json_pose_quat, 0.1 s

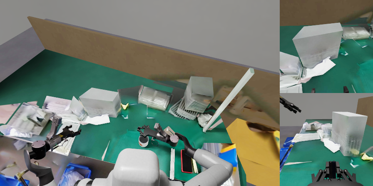R 417 -2 188, 35 93 -8, 94 -35 0, 15. L 358 429 283, 75 -32 -58, -37 -93 3, 71. Camera -59 -8 1217, 62 1 -78, 3 -100 1
{"right": {"position": [0.417, -0.002, 0.188], "rotation": [0.386, -0.602, -0.421, -0.558], "gripper": 0.015}, "left": {"position": [0.358, 0.429, 0.283], "rotation": [0.098, 0.875, -0.162, 0.446], "gripper": 0.071}}

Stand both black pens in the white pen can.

{"right": {"position": [0.412, -0.009, 0.155], "rotation": [0.392, -0.601, -0.420, -0.555], "gripper": 0.000}}
